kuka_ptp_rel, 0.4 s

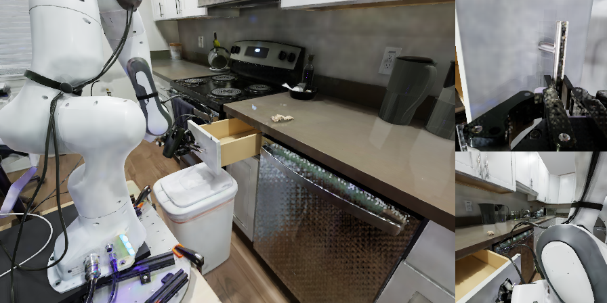R joints 56 24 -7 -140 -114 135 74, 428 299 -125, 82 -9 -57, -57 4 -82, 12. Camera -21 -498 360, 54 68 -49, 78 -63 0

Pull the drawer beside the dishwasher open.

PTP_REL {A1 0.03, A2 -0.03, A3 0.07, A4 -0.05, A5 0.10, A6 -0.06, A7 -0.01}
GRIP(0.2)
